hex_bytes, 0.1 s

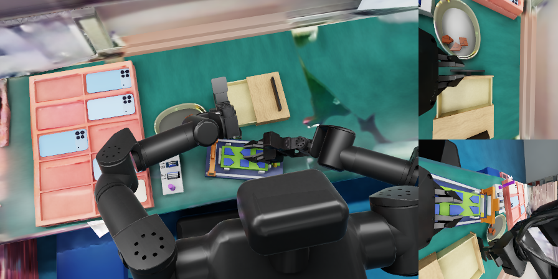R 137 1111 248, -77 63 5, 7 1 100, 31. L 36 1098 394, -9 88 46, 98 0 20, 21. Camera 1175, 0 97 26, 100 0 0

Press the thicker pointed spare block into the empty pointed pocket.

8388117CE7DB7FB7FFB93800800800800800800CF8
